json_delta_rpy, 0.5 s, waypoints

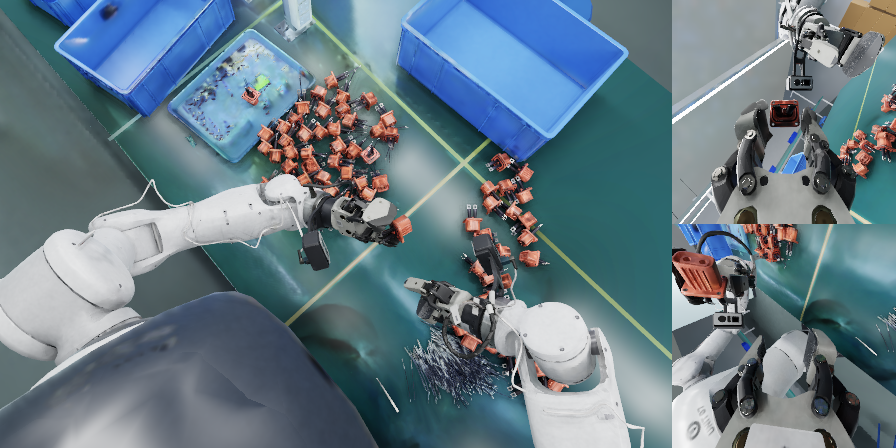R 358 -51 275, -21 69 -69, 9 -69 -72, 55. L 397 57 306, 33 -80 50, -14 -56 -81, 42. Camera 203 -10 1034, 17 19 -97, 74 -68 0

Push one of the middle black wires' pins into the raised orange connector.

{"right": {"position": {"x": -27.1, "y": -37.6, "z": -55.7}, "rotation": {"roll": -9.2, "pitch": -5.9, "yaw": 10.3}, "grip": 0.10}, "left": {"position": {"x": 12.7, "y": -2.9, "z": -1.3}, "rotation": {"roll": -1.4, "pitch": 0.7, "yaw": 5.6}, "grip": 0.00}}
